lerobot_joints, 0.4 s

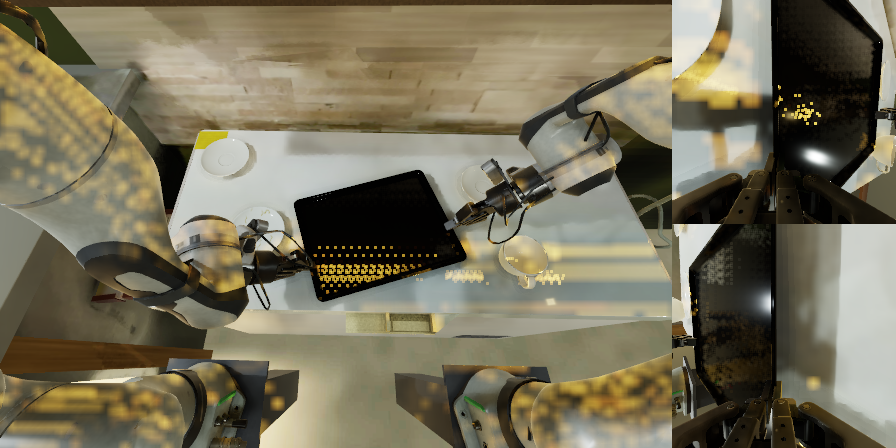R joints -10 30 -7 -128 48 115 -72, 416 -279 32, -21 72 -66, 20 -63 -75, 5. L joints 1 14 -15 -164 -121 136 89, 298 99 29, 24 -72 -65, 19 -62 76, 5. Camera 84 19 709, 44 2 -90, 2 -100 -1
{"right_j1.pos": -9.8, "right_j2.pos": 30.2, "right_j3.pos": -6.8, "right_j4.pos": -128.0, "right_j5.pos": 47.8, "right_j6.pos": 115.0, "right_j7.pos": -72.4, "right_grip.pos": 6, "left_j1.pos": 0.7, "left_j2.pos": 13.7, "left_j3.pos": -15.3, "left_j4.pos": -163.5, "left_j5.pos": -120.8, "left_j6.pos": 135.7, "left_j7.pos": 88.6, "left_grip.pos": 6}

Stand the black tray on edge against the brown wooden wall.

{"right_j1.pos": -10.3, "right_j2.pos": 30.0, "right_j3.pos": -6.8, "right_j4.pos": -127.4, "right_j5.pos": 46.6, "right_j6.pos": 112.4, "right_j7.pos": -71.1, "right_grip.pos": 0, "left_j1.pos": 1.4, "left_j2.pos": 9.7, "left_j3.pos": -15.8, "left_j4.pos": -165.5, "left_j5.pos": -117.6, "left_j6.pos": 135.3, "left_j7.pos": 84.7, "left_grip.pos": 0}
